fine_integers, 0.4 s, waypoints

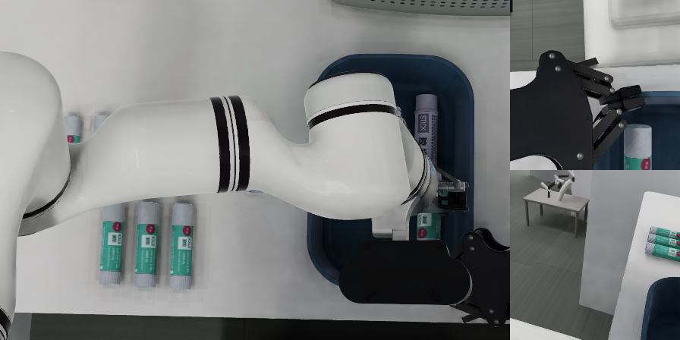R 175 -82 64, -15 81 -57, 95 28 14, 2. L 254 -76 64, -1 -23 -97, 4 97 -23, 22. Camera 140 -2 903, 18 12 -98, 2 -99 -12
17469,-8157,6387,-13150,-19048,-8525,249,25440,-7558,6357,-558,-31195,3584,2217

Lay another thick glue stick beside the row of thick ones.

17529,-8203,6351,-13288,-19015,-8569,0,24865,-5351,7943,-428,-31146,3381,0
